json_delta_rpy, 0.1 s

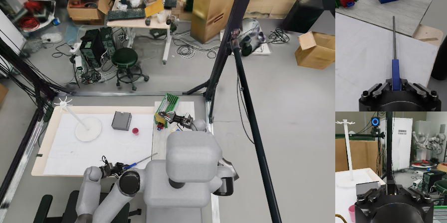R 482 108 227, 40 90 -17, 91 -40 0, 17. L 149 325 11, 30 -58 -76, -89 -45 0, 16. Camera -105 30 1365, 47 1 -88, 1 -100 -1

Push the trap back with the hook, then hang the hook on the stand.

{"right": {"grip": 0.06}, "left": {"position": {"x": 0.4, "y": -1.4, "z": 1.3}, "grip": 0.05}}
